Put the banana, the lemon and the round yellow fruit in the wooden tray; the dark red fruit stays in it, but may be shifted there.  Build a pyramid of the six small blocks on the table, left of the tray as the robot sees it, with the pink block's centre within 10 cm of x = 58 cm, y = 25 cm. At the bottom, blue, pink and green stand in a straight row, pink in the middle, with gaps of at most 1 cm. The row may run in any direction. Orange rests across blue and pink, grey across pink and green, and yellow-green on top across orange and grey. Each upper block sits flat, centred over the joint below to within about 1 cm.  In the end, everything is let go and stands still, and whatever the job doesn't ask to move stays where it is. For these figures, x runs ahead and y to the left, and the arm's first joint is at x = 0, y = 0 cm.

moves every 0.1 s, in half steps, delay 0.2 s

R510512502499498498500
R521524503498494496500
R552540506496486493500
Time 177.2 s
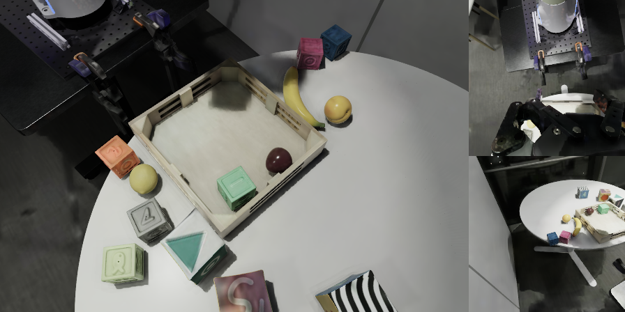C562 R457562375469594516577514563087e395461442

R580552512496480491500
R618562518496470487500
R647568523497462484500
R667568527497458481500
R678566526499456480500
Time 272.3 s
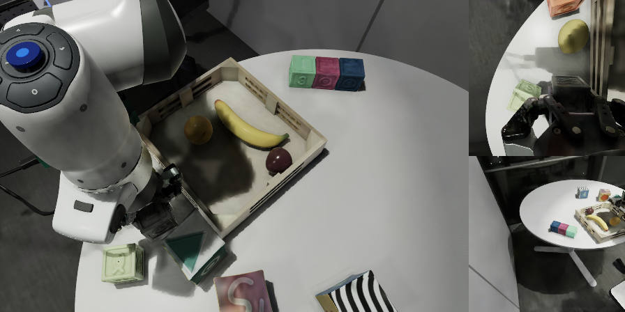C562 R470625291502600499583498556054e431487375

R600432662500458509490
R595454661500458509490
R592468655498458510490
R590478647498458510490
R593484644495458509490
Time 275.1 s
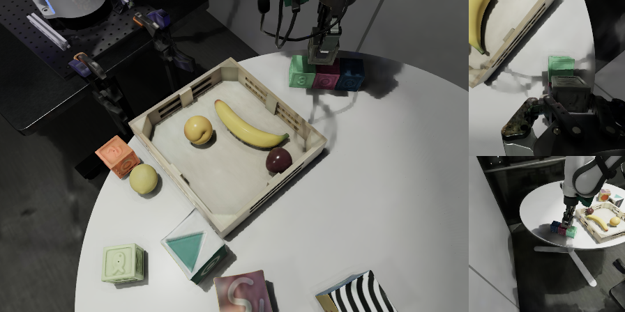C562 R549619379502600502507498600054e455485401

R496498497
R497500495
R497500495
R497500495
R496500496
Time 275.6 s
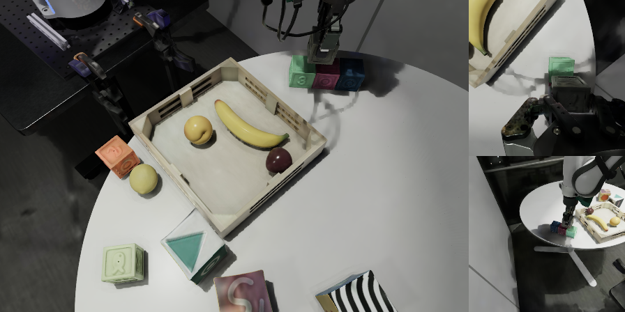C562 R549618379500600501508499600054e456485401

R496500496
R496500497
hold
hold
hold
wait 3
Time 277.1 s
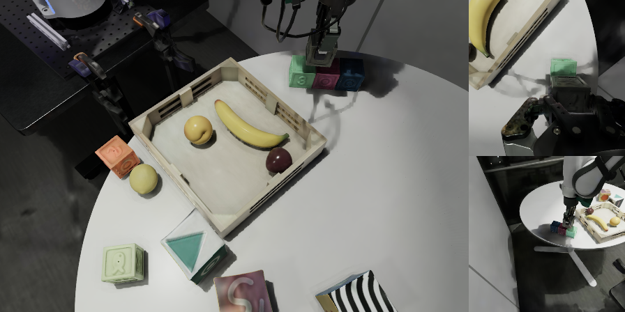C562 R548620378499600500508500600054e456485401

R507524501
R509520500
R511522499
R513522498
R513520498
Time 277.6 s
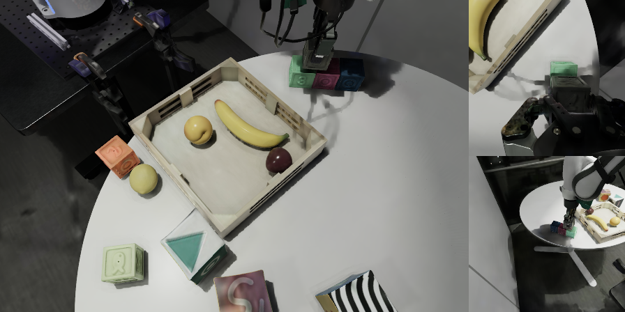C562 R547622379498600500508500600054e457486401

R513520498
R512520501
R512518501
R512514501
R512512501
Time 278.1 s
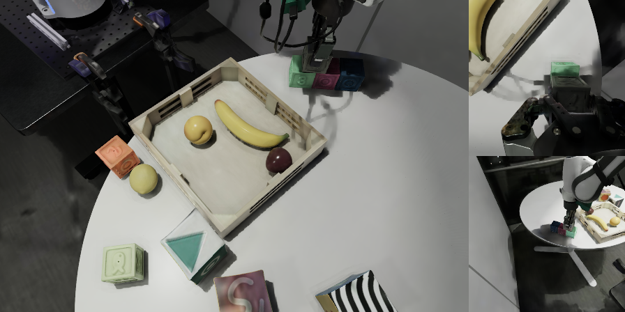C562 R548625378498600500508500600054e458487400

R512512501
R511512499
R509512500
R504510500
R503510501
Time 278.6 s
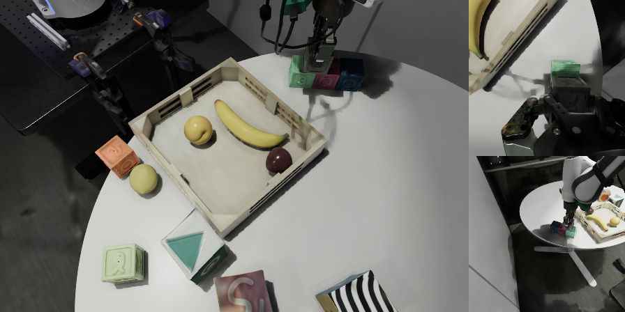C562 R549625378499600500508500600054e458488400

R503510501
R503510501
R503510501
R503510501502500499516
R501510502502500499516
R501510502502500499516
R501508502502500499512
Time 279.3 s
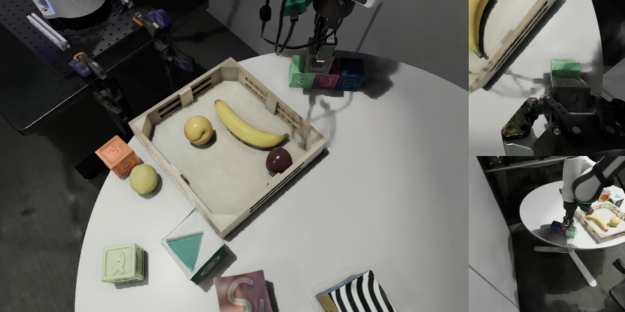C562 R549625378500600500508500600056e459488400

hold
R501494497
R501490497
R501490497
R499490498
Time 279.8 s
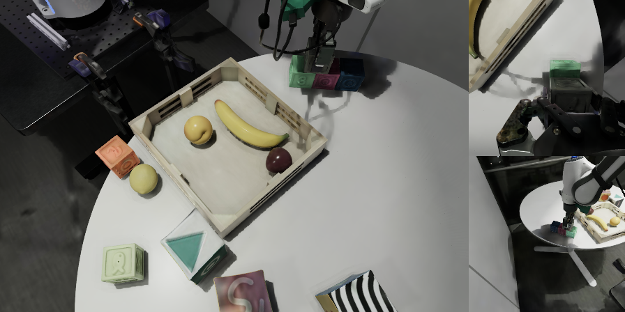C562 R549627379500600500508500600070e459489400

R497492499
R496494500
R496478500
R496460500
R496426500
R490394503
R452382488502506504500
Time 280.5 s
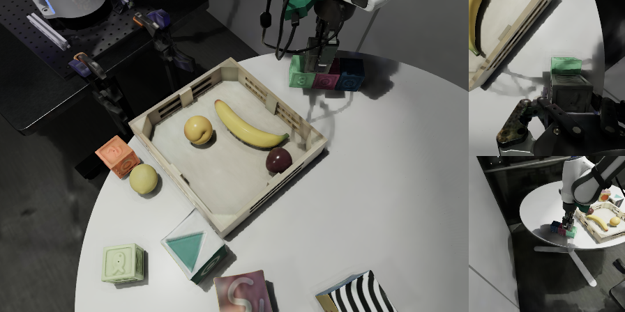C562 R551625378501600500508500600070e458488400

R413382474504512503500
R364418455504520504500
R327452443506524504500
R305480440506524504500
R304492438507524501500
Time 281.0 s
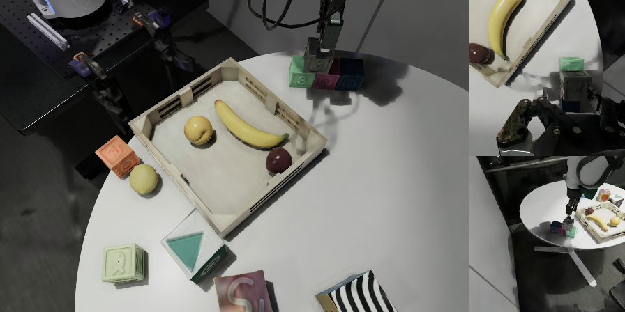C562 R544611371501600497515502599070e450480402

R309498438505524497500
R314496440504526498500
R318496443503526496500
R322496443503526496500
R325496444503526496500
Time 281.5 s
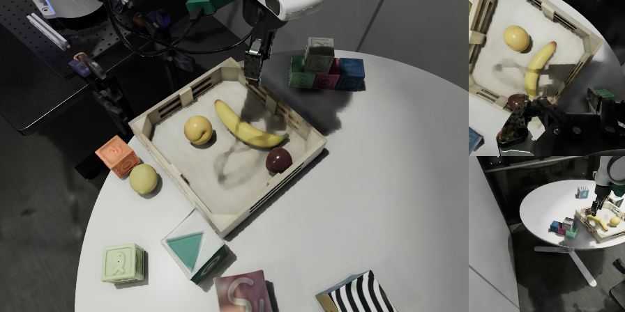C562 R509613352498600499534502594070e436472402

R326496441503526496500
R329498442503526496500
R332500440502526495500
R335504441502526495500
R337508440502524495500
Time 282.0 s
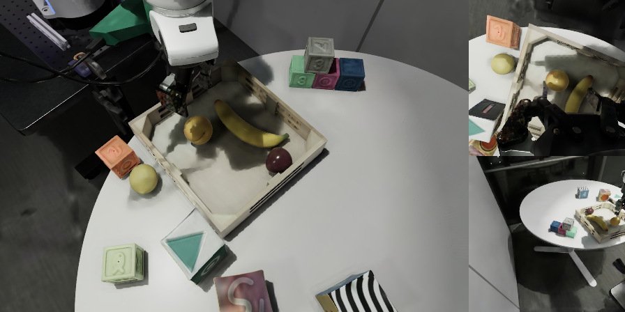C562 R481616338498600499549502587070e427469400

R353510450502522495500
R371512456502520495500
R402518468502516495500
R425522479502512495500
R453526490503508496500
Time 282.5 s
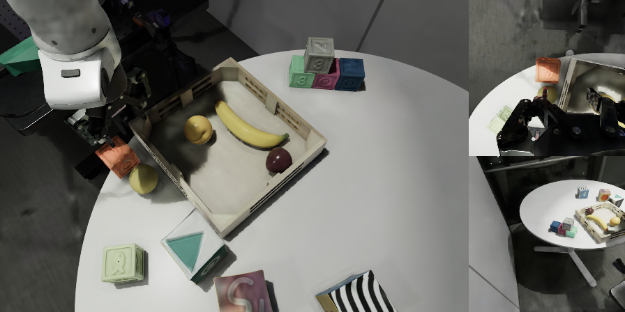C562 R450618324498600499563502577070e421469396

R472528498503504496500
R488520504
R496512504
R499506503
R499500503
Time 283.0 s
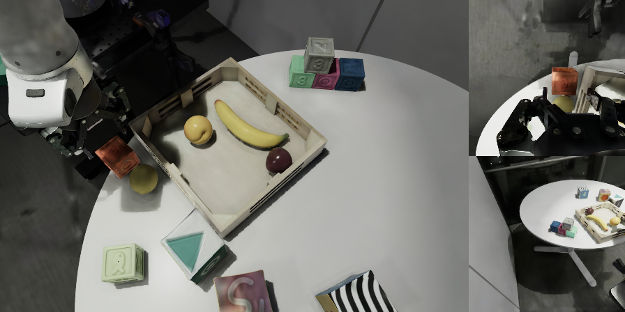C562 R444622322498600500566502575070e420470393

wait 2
R498506505
R497512508
R495514509
R495518509501500497500
R495520509
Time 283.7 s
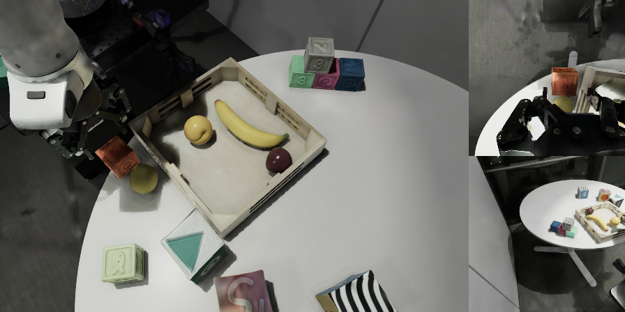C562 R444623322499600500566501575070e420471392

R495518509
R495520509
R495520509
R495518509
R495518509
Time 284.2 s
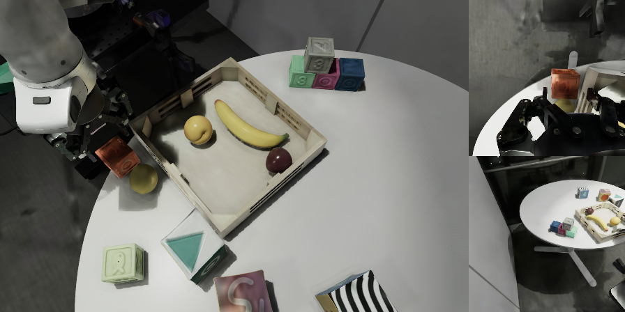C562 R444626322499600500566501575070e421472390

R496520506
R496518506
R496518506
R498520505
R497516504
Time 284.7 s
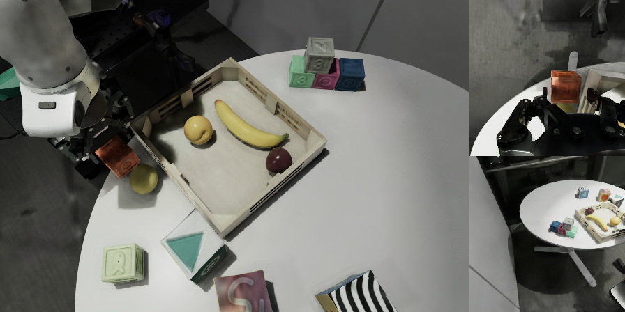C562 R444629323499600500566501575070e422474388

R497518504
R499520503
R498518501
R498520501
R500520500
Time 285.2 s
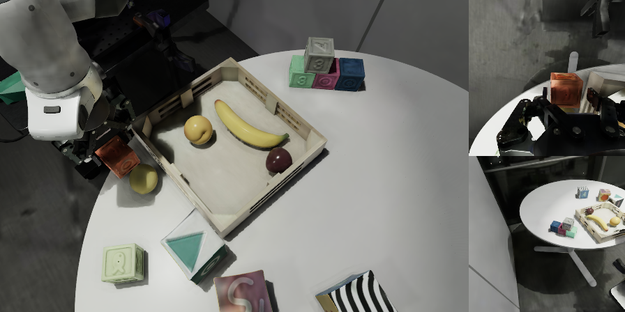C562 R444632323499600500566501575070e422475386

R500518500
R498518501
R498520501
R498518501
R498518501
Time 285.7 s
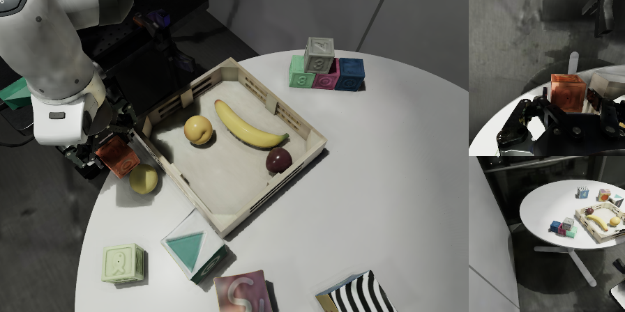C562 R444635323499600500566501575070e423477383

R498516501
R500512500
R498508501
R498504501
hold
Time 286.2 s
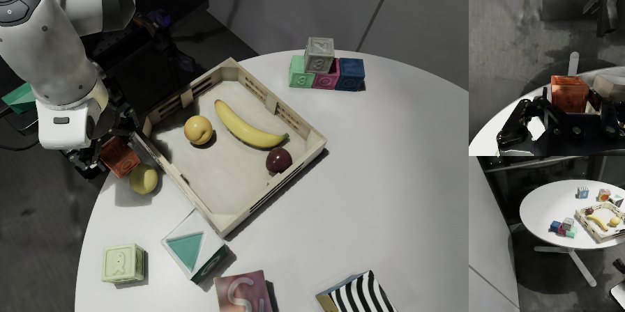C562 R444638323499600500566501575070e424478381

hold
hold
hold
hold
R502502504
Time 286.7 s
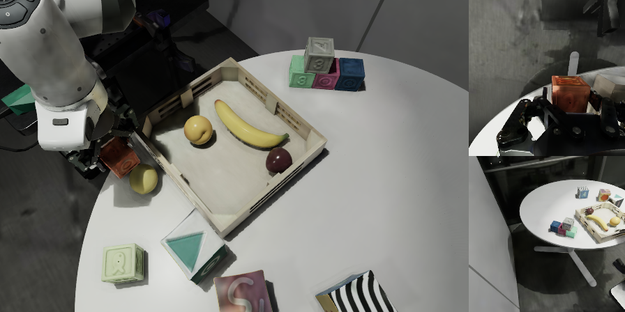C562 R443638323499600500566501575070e424479381

R503500505
R502500504
hold
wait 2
R501500502500502500460
R501500502500502500460
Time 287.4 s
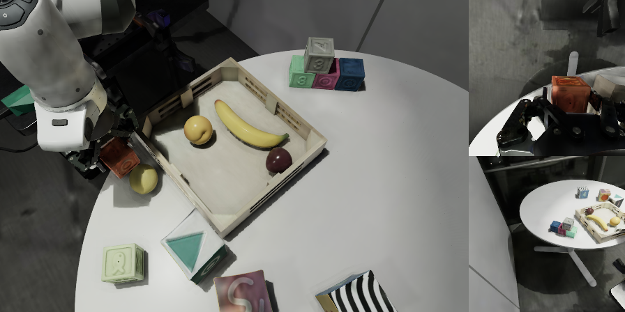C562 R443638323500600500566500575070e424479381

R501500502500500500460
R502500504502500499460
R500500504502500499460
R500500504500500500460
hold
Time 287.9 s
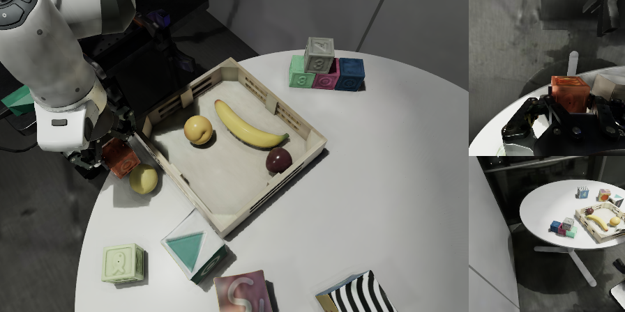C562 R443638323500600500567500575054e424479381

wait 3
R500486504
R500474504
R500444504
R500414504
R515374513
R526346525503496501490
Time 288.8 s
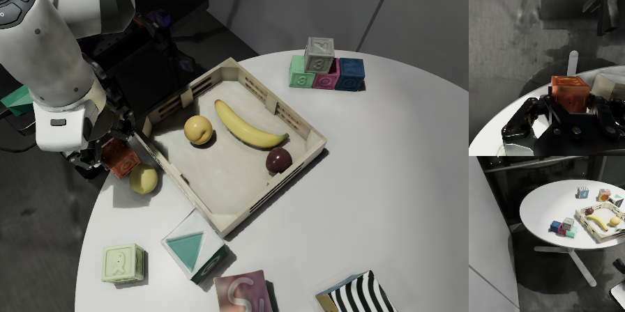C562 R444636322500600499567500575054e423477384

R561336546503490501490
R590340565501486502490
R618366580501484502490
R633390588501482502490
R637418588502482504490
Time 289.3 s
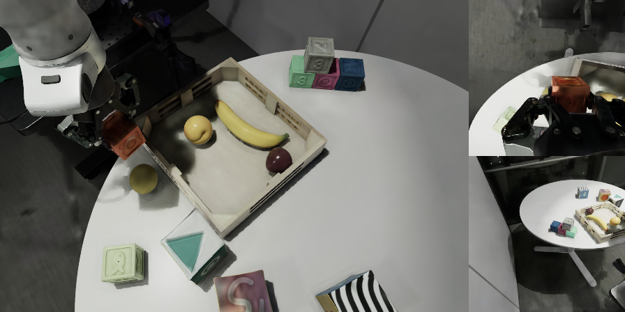C562 R457613325502600500560499580054e420468399

R638436586502482504490
R641448578500482504490
R646454571500482504490
R649460567500480504490
R652466563501480506490
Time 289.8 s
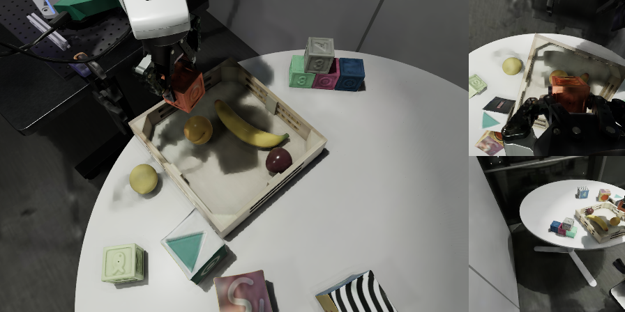C562 R486603342503600500547499588054e422465409

R653478561499480507490
R654488555499480507490
R657498552500480509490
R659502551500480509490
R662504547498480510490
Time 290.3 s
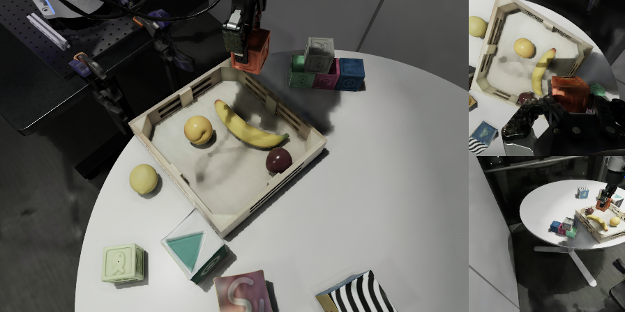C562 R515598358504600501533498594054e430467410

R663506547497480508490
R663512547495480509490
R665516546495480507490
R650524538495482507490
R636530531495486507490
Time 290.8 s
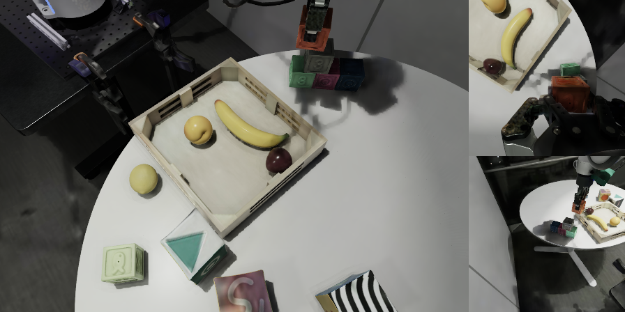C562 R545599371503600502517497599054e445475405

R604538516495490507490
R580542503495494507490
R548536490495498507490
R527530482493502508490
R512514479492504506490
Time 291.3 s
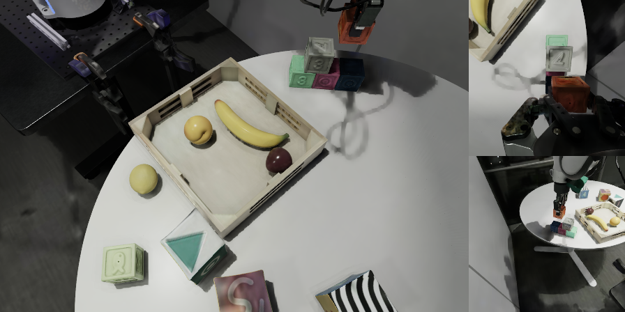C562 R563606380503600504507496600054e457486402

R503500479490504507490
R501492479490504507490
R499488480490504507490
R499490480490504507490
R497490481490504507490
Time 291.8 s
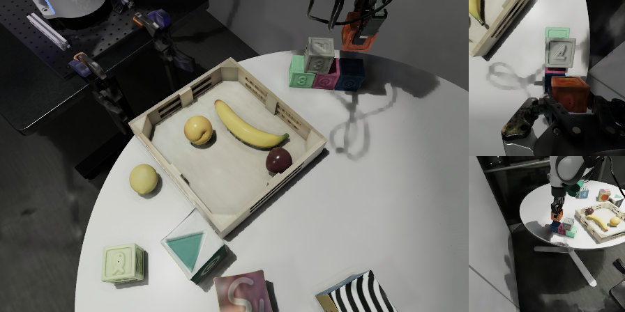C562 R566610380503600504507496600054e460490400

R497492479490504507490
R497492479490504507490
R497492479490504507490
R497492479490504507490
R497492481492504506490
R499492485494504505490
R499496489496504504490
R498500492
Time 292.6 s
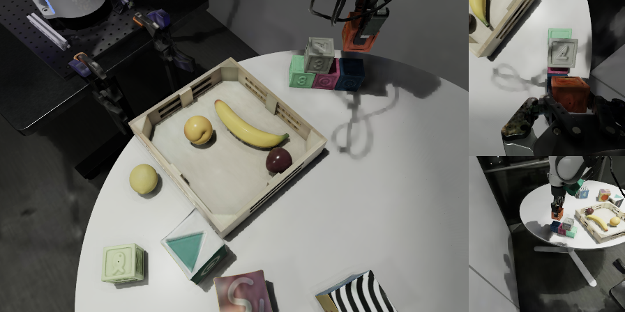C562 R566608378501600502507498600054e461490400

R499502494
R499502494
R499502494
R501500493
R501500493
R501500493
R499500494
R499500494
R500500496
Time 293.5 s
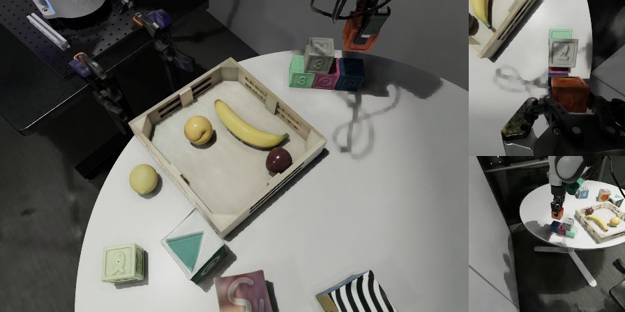C562 R566608378500600501508499600054e461490401

hold
hold
hold
hold
hold
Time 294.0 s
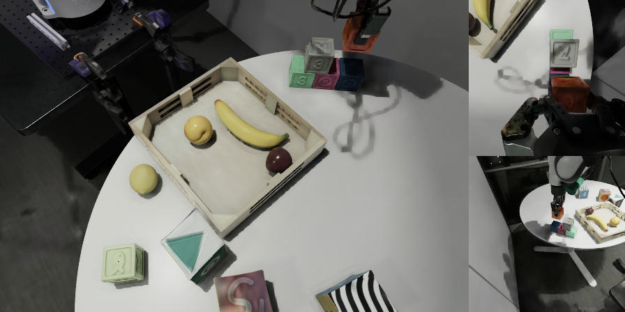C562 R566608377500600501509499600054e461490401

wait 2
R498506501
R497512499
R496514500
R497518499
R500520500
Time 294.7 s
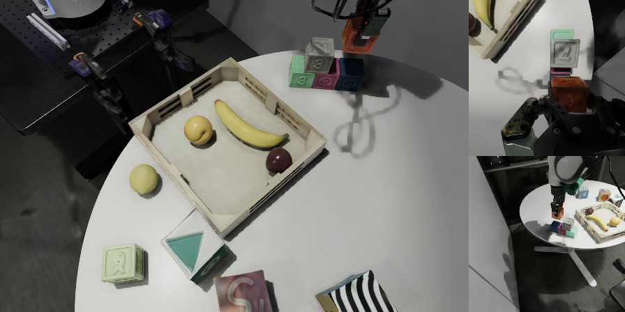C562 R565609377499600500509500600054e461491401

R501516502
R503518501
R504518500
R506516499
R508518498
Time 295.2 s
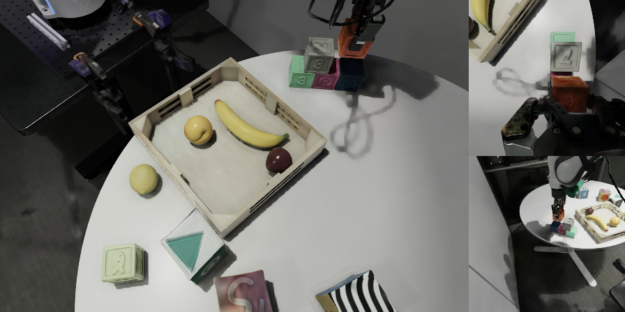C562 R564612377497600501509500600054e462492400

R509520500499500494490
R509518500499500494490
R507520501
R504520500
R504516500
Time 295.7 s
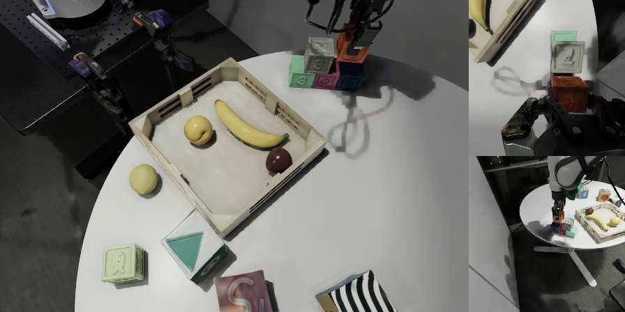C562 R564615377498600500509500600054e463493400

R503518501
R502518499
R500516500
R498518501
R496518502
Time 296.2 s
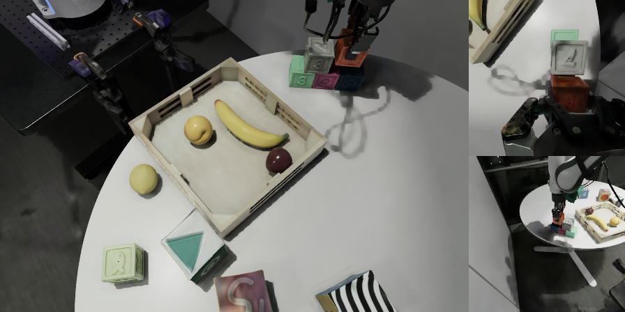C562 R564618377498600500509500600054e464495399

R497516504
R495518503
R493518504
R493518504
R495518503
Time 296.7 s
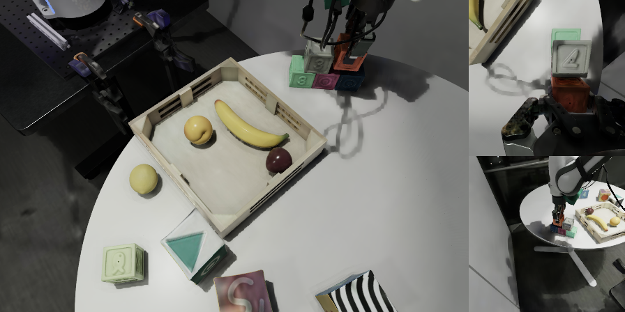C562 R564621377498600500509500600054e465496399

R496518504
R497516504
R497516504
R497514504
R499512503
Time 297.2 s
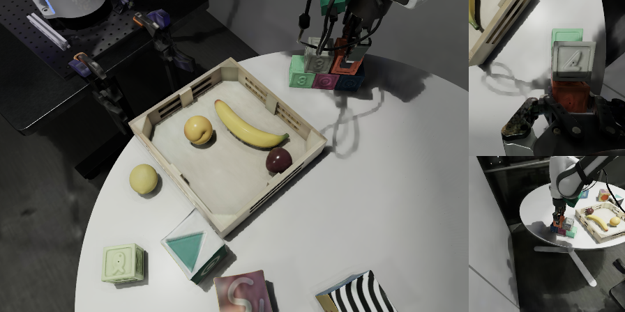C562 R563624377498600500509500600054e465497398

R499510503
R499510503
R499510503
R497510504
R497508504
R495508503
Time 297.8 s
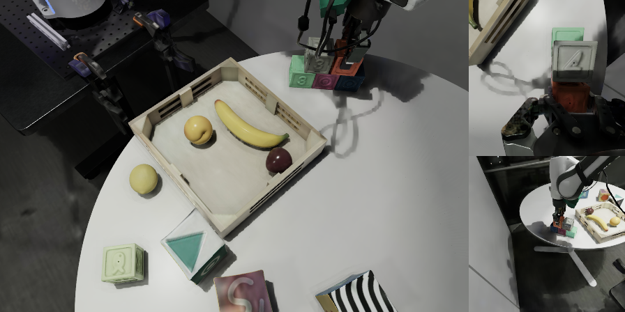C562 R564625377499600500509500600054e466497398

R495508503
R493508504
R493508504501500497534
R493508504501500497533
R493508504502500499533
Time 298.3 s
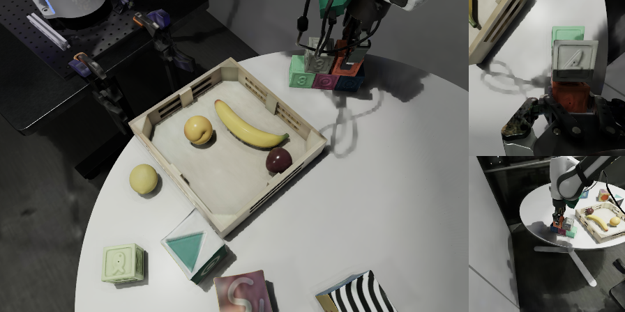C562 R564625377499600500509500600054e466497398

R493506504500500500525
R496500502500500500512
R498496501
R500494500
R500494500
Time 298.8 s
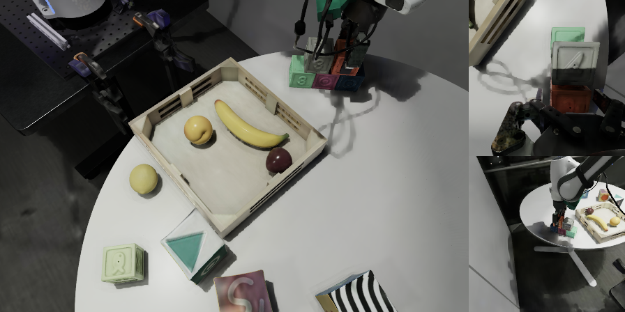C562 R563626377499600500509500600087e465497398

R500494500
R500494500
R499494498
R499494498
R497478499
R497462499
R495426498
R492394497
R444388472500492500500
R396396451504484503500
R347426430506476504500
R317454418506474504500
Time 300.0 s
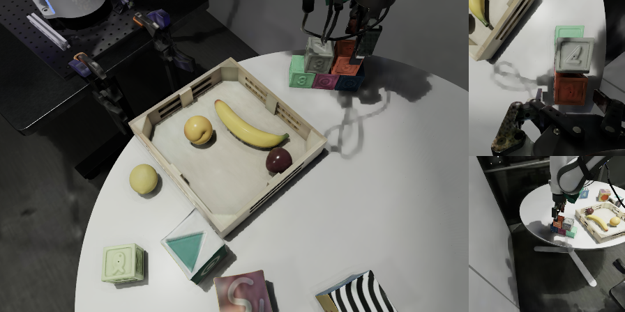C562 R564616374501600497508502600087e462493399

R311474419508472503500
R317486427507472501500
R324492433508472498500
R330494436507472496500
R334496435507472496500
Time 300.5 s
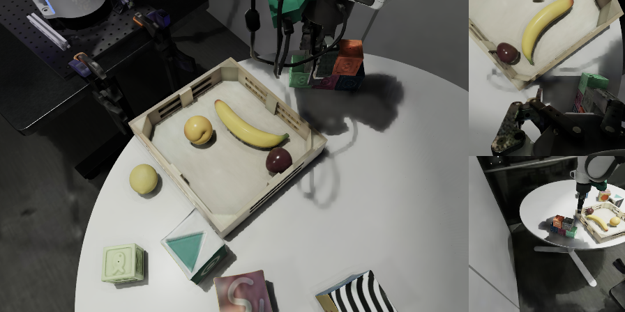C562 R535611354498600497492503600087e446480396

R335496432505472497500
R337496431505472497500
R340498429504472496500
R341500427504472496500
R342502424503474496500
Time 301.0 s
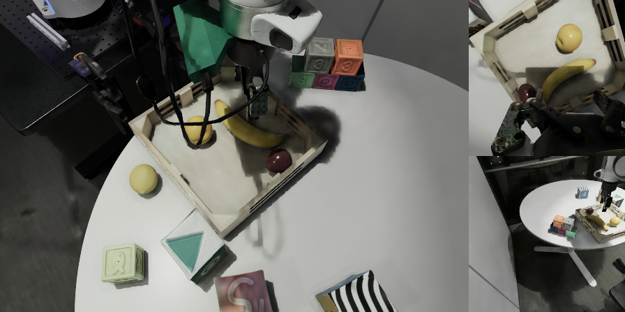C562 R503615335498600499474500597087e433475392

R342504424503474496500
R347506424503474496500
R363508434503476496500
R380512441502478495500
R409516456502482495500
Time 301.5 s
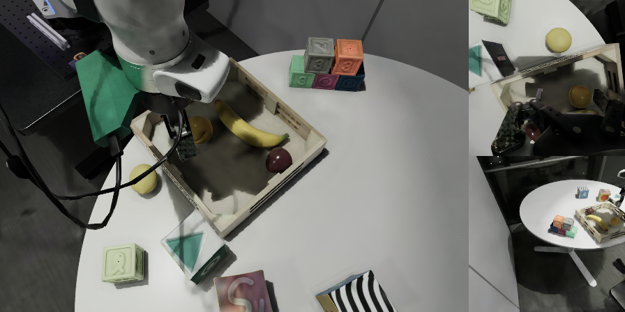C562 R476618319498600499460500592087e424474388

R432522467502484495500
R460526482504488496500
R477526489504490496500
R491518495503492496500
R499510494502494495500
